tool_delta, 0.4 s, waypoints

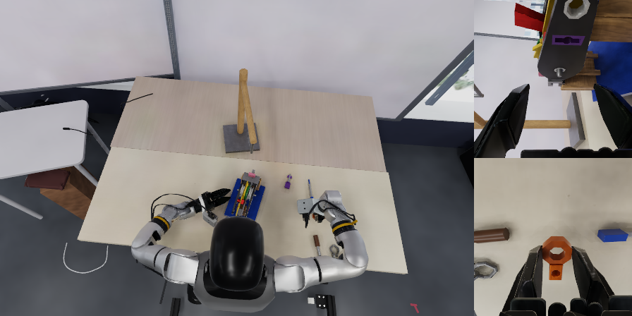R 319 989 311, 2 100 0, 3 0 100, 28. L -13 955 377, 92 2 38, 0 100 -4, 63. Camera 1041, 2 87 49, 100 -2 0

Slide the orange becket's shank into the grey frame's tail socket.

R560457483468523471488 L500500500500500500499
